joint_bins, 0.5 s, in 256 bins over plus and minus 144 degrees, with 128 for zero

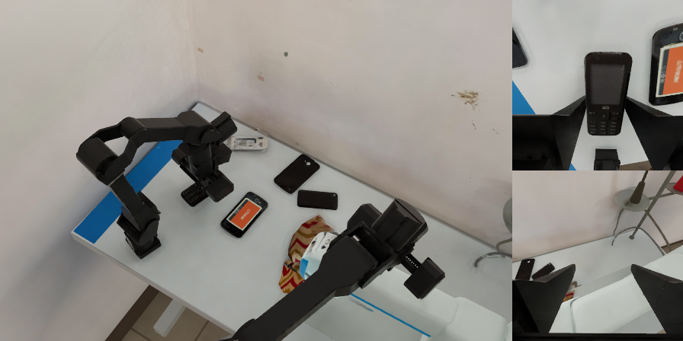R joints -1 71 74 -45 1 0, 352 -240 285, 75 -4 -67, -3 -100 2, 86. L joints 7 81 43 -52 0 4, 207 253 44, -1 0 -100, 4 -100 0, 52. Camera -138 -379 1133, 37 44 -82, 77 -63 0

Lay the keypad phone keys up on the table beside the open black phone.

128 128 128 128 128 128 254 129 125 126 127 128 122 138
